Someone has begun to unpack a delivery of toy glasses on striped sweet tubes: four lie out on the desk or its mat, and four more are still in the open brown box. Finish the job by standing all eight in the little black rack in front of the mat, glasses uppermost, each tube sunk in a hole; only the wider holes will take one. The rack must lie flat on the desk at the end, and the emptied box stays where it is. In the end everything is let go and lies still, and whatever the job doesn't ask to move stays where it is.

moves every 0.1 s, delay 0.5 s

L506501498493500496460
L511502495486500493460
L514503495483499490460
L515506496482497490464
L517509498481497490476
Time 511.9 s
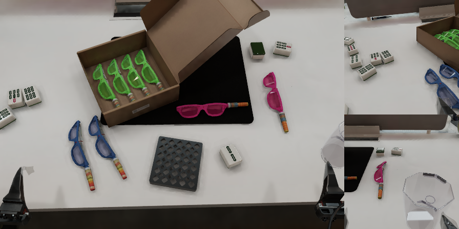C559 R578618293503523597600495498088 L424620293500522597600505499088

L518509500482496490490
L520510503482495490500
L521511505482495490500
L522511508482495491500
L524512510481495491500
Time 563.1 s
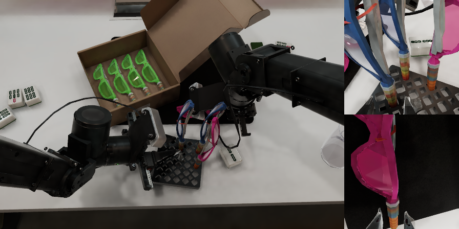C559 R536644344512592537487464593022 L500643314589536527530496405027

R499505500499501501491 L483493512484483508500
R499504499499500501492 L484492514484483508500
R506498501498502506492 L485492516484483508500
R514493503497503511492 L484492518484483508500
R522486503497505517492 L485492519484483508500
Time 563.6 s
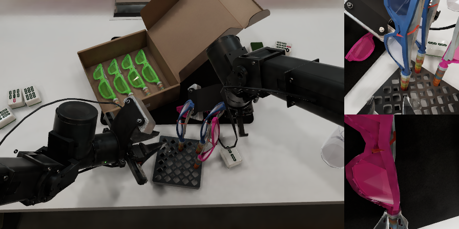C559 R535647346512592537487464592010 L493636315578548541552486416024

R523480503498505520492 L486492520483484508500
R518480499500504523492 L487495519483484509500
R516482496501503523492 L487496518483483509500
R511484493503502523492 L488497517483483509500
R507484491505501524492 L488496517483483508500
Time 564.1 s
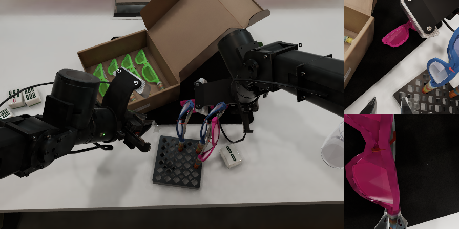C559 R540645347506593535494465594009 L487629323561565546573477436022

R502485487507500524492 L487498515484482508500
R499485485508499524492 L488498514484482508500
R494486481509498523492 L488500512485482508500
R490486478510498524492 L488502510485481508500
R485488473510497523492 L487504507486481509500
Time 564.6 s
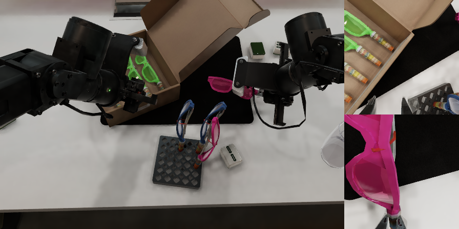C559 R551636346479591536515466593009 L483623334543580542588474461022

R481488470511496523492 L487505505487480509500
R478489468510495521492 L486507502488481508500
R476490469510494520492 L486508501489482507500
R479491475508495516492 L488508499492486506500
R478492475507494514492 L488508499493487506500
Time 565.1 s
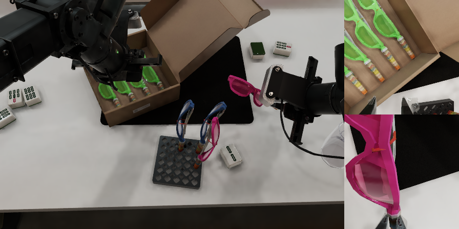C559 R553632335451574546527463589009 L480619343524591533597478490022

R475493473507493514492 L489508499494487506500
R472495469506491515492 L488509499493486506500
R480495480505494510492 L489508498495490505500
R479495481504493509492 L489508498495490505500
R475497477504492510492 L489508499495489506500
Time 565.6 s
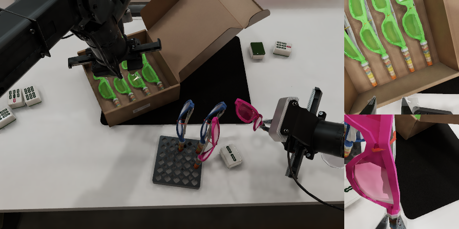C559 R546630320431552551533461586009 L476620345510597524598486516022

R469498470503489512492 L487511498495487507500
R478497480502492509492 L489509497496491505500
R477498483502491508492 L489507498496491505500
R473501480501489508492 L489507499496490505500
R474501479501489508492 L488509497496491505500
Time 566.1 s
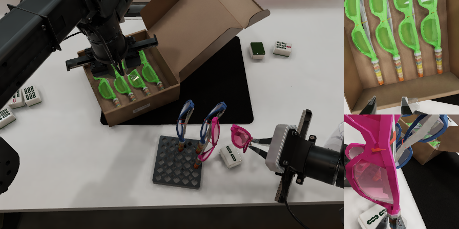C559 R537630309420537547532460586009 L474622346501598519594492532022

R477500484501489507492 L491507496497494504500
R479502488500490506492 L494504498498497503500
R480503489499490505492 L496504498498499503500
R483502492499491504492 L496504498499499503500
R486502494499492504492 L496503497499499503500
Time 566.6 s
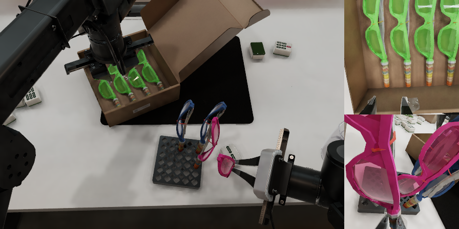C559 R526631300411526536525462589009 L471625347495599514589499545022

R489502494499493503492 L496502498499499503500
R491502494499494503492 L497499499
R491503495499494502492 L498501499
R491503496499494502492 L499503499
R492503496498494502492 L500503499
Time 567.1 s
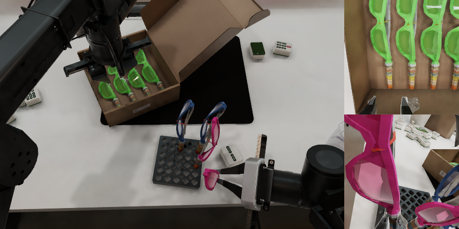C559 R517632296405520525516464592009 L470626346493599512588501548022

R494503495498495502492
R496502495499496501492
R498500495499497501492
R499500496
R499501495
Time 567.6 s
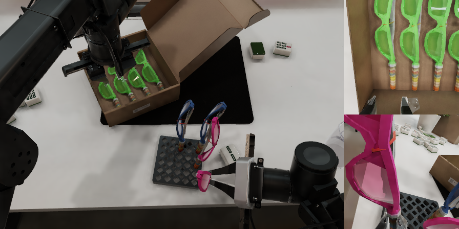C559 R514634296403518518511465593009 L469626346491599512587502549022

R499501496
R499501497
R500500498
hold
hold
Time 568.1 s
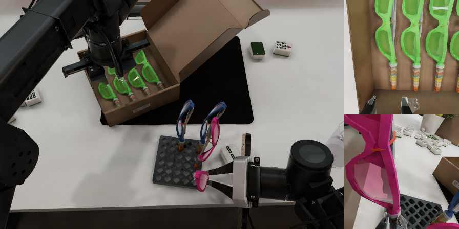C559 R513634296403517515509465593009 L469626346491599511587503549022

hold
hold
R501507501 L501510499497500499500
R502513502 L502520497494500499500
R501510502 L503527496492499498500
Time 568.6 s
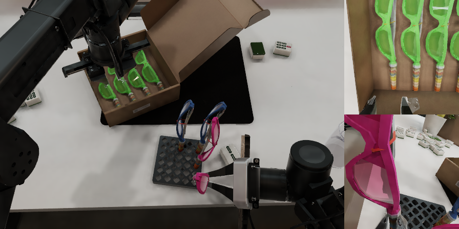C559 R512634295402517514507466594009 L469626346491599511587503549022

R500504502 L503528495492499498500
R500503501 L502524496493499498500
R500504500 L503521498494499498500
R500502499 L503518499495499498500
R500501498 L502517498495499498500
R500501497 L501515498495499498500
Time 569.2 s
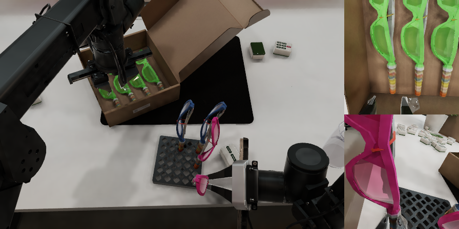C559 R513638295402517513507467594009 L469634345491599504587506549022

R500501496 L500513499495499498500
R500500496 L500510499496499498500
R500501497 L500509498496500498500
R499501498 L501506499
R499501498 L501504499
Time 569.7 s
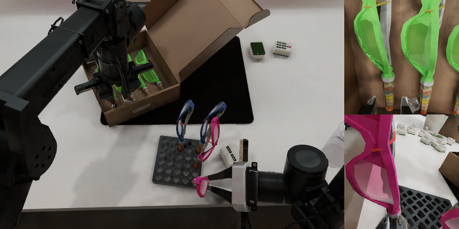C559 R513639295402517513507467594009 L470644344492600495587510549022

R500503499498501500492 L501503499499500499478
R500505501496501500492 L501503499499500499478
R501505503492501501492 L498502498499500500489
R501504505489501501492 L498502497499501500490
R502504505486500503492 L498502497498501500490
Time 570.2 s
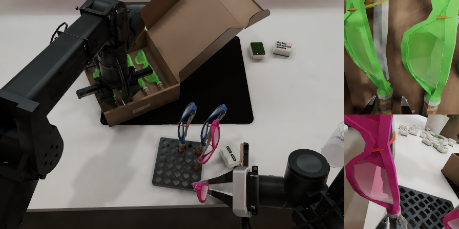C559 R513639293402517513507466594009 L469648344493599490586511550022

R502504506485500505492 L498502497498500500490
R503503507485500506492 L498502498
R502502507486501506492 L498501498
R501499505491500504492 L499501498
R501498502496501502492 L499501498
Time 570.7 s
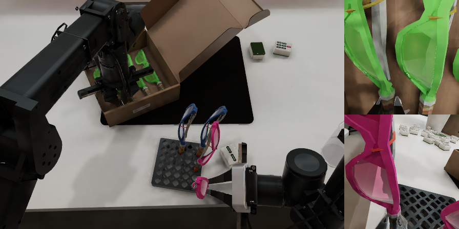C559 R512640293402516511507475597009 L470648344495599491586509550010

L499501498
L499501498
L499501498
L499501498
L499501498
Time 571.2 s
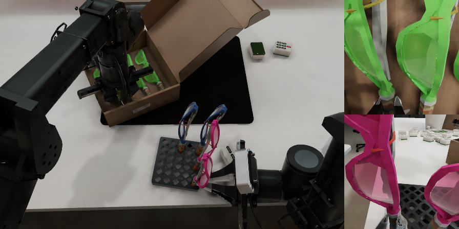C559 R513641296401511508508495600009 L470648344495599491586509550010

L499501498
L499501498
L499501499
L499501499
L499501498
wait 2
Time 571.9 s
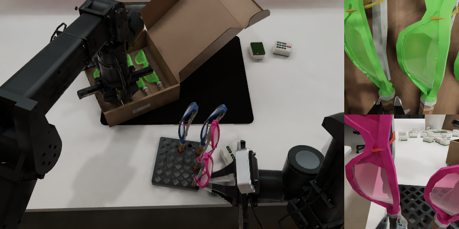C559 R513641296401510509508495600009 L470648344495599491586509550010

hold
hold
R500500501500500500520 L499495499503502502490
R500500501500500500520 L499490500506503503490
R501500500500500500516 L499481503511505504490
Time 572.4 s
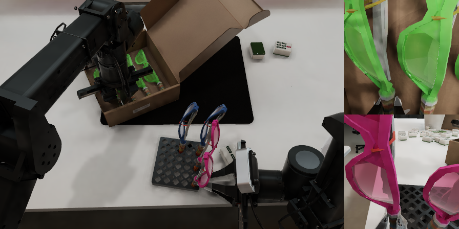C559 R513641296401510509509495600009 L470648344495599491586509550010

R502500499 L503471508517506503491
R508498499 L506462514523508502491
R513496498 L508459517525509501491
R521489493500502500500 L508461517525510501491
R525483488501505500500 L508462517525510500491
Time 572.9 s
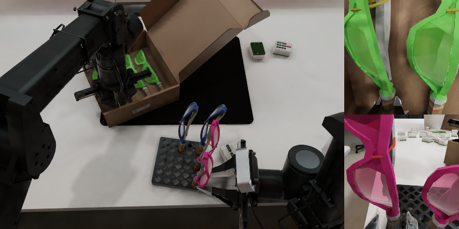C559 R513641296401510509509495599027 L468648342491599491587512548010

R527480487501507500500 L509463517525511499491
R527481488501507501500 L510464517525512499491
R527482488500508501500 L511466516525512498491
R526482488500507500500 L512467515524513497491
R523483489500505500500 L513468514524514495491
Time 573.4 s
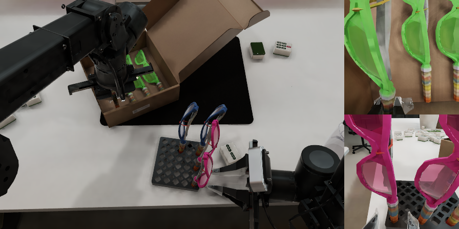C559 R520639295402511514513496599028 L468636343486597518592506538010

R521488488499503500500 L514469512523515495491
R517491489 L515471509523516494491
R515491489 L517473506522517493491
R508496492498498501500 L518475503521518491491
R501500493497498501500 L519475501520518491491
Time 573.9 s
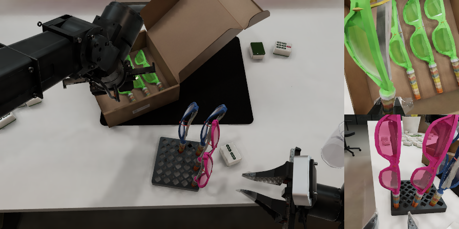C559 R533629291405510528528494596028 L470627344492588547598498520010

R499500496 L519477498520518491491
R499499498 L518478496520519490491
R499499498 L518480493519519490491
R499498499 L519480491519520490491
R499498499 L520481487518520490491
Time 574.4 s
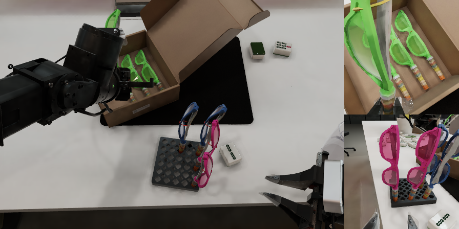C559 R541625288406511532532495595028 L473623342511574566599491494010

L519482485518520490491
L519483484518520490491
L519484482518521490491
L520485481518521490491
L520485480518521490491
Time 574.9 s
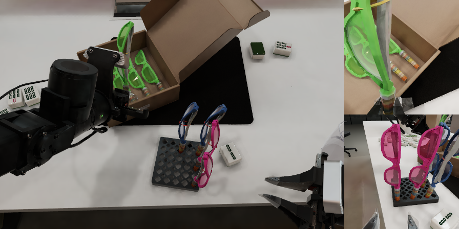C559 R541625288406511531531496595028 L477624334537559572592485465010

L520487480518521491491
L519490479518521491491
L520491479518522491491
L520491479518522491491
L520491480519521492491
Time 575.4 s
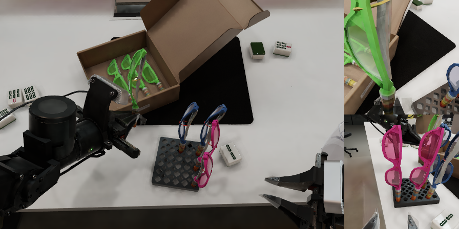C559 R541625288405510531530496595028 L482628323562543565576484437010

L519492480519521492491
L520492482520521493491
L520493484520521493491
L520494487520520493491
L519495489518519494491
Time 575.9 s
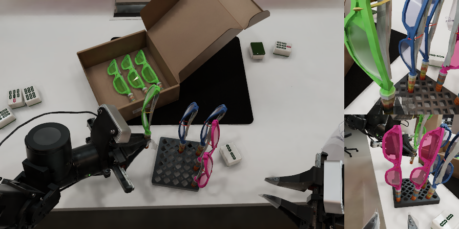C559 R541625288405510531530496595028 L488632312583527548552490415010

L515492492515514495491
L513492495514512495491
L512493497513511495491
L511494497512511496491
L510493497511509496491
